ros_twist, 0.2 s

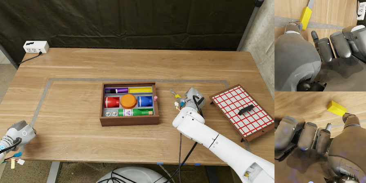R 606 -247 51, 39 18 -90, -49 87 -4, 32, tips -65 -143 227, -61 -186 228, -31 -147 129, -10 -149 125, 9 -156 118. L 396 493 45, 35 61 -71, 89 -46 5, 28, tips -51 146 218, -51 185 220, -20 149 122, 1 151 118, 20 157 110. Camera 26 -13 889, 59 0 -80, -1 -100 0

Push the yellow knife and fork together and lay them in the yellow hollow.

right_twist: {linear: {x: 0.014, y: 0.004, z: -0.063}, angular: {x: 0.01, y: 0.02, z: 0.07}}
right_gripper: {position: 0.035}
right_thumb: {thumb_x: 0.000, thumb_y: 0.000, thumb_z: 0.000}
right_index: {index_x: 0.000, index_y: 0.000, index_z: 0.000}
right_middle: {middle_x: 0.000, middle_y: 0.000, middle_z: 0.000}
right_ring: {ring_x: 0.000, ring_y: 0.000, ring_z: 0.000}
right_little: {little_x: 0.000, little_y: 0.000, little_z: 0.000}
left_twist: {linear: {x: 0.027, y: 0.034, z: -0.049}, angular: {x: 0.00, y: 0.00, z: 0.00}}
left_gripper: {position: 0.028}
left_thumb: {thumb_x: 0.000, thumb_y: 0.000, thumb_z: 0.000}
left_index: {index_x: 0.000, index_y: 0.000, index_z: 0.000}
left_middle: {middle_x: 0.000, middle_y: 0.000, middle_z: 0.000}
left_ring: {ring_x: 0.000, ring_y: 0.000, ring_z: 0.000}
left_little: {little_x: 0.000, little_y: 0.000, little_z: 0.000}
